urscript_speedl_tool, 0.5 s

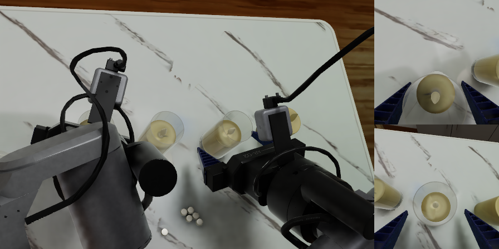R 299 662 236, -26 71 65, 93 0 37, 103. L 80 682 223, 7 86 50, 99 0 -15, 90. Camera 716, 30 89 35, 95 -32 0

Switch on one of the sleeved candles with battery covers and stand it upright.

speedl(in_tool([0.045, 0.000, -0.060, 0.04, -0.04, 0.15]), a=5) # right
rq_move(0) # right
speedl(in_tool([0.001, -0.001, 0.000, 0.00, 0.00, 0.00]), a=5) # left
rq_move(228) # left
